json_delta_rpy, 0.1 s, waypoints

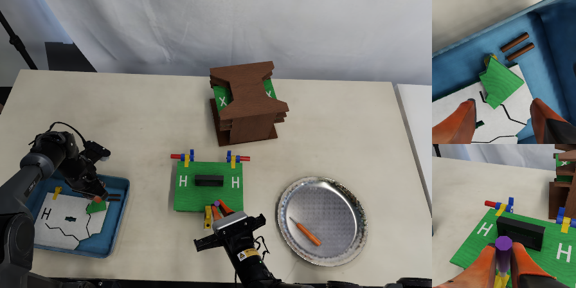R 198 -26 188, 83 41 -37, 41 -91 -9, 12. L 257 316 84, -16 -3 -99, -51 -85 11, 43. Camera 7 -12 878, 46 -1 -89, 3 -100 2

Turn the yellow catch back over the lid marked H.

{"right": {"position": {"x": -13.8, "y": 13.5, "z": -24.3}, "rotation": {"roll": -4.3, "pitch": 0.5, "yaw": 4.0}, "grip": 0.00}, "left": {"position": {"x": -0.1, "y": 0.2, "z": 0.0}, "rotation": {"roll": 0.1, "pitch": 0.6, "yaw": 0.1}, "grip": 0.44}}
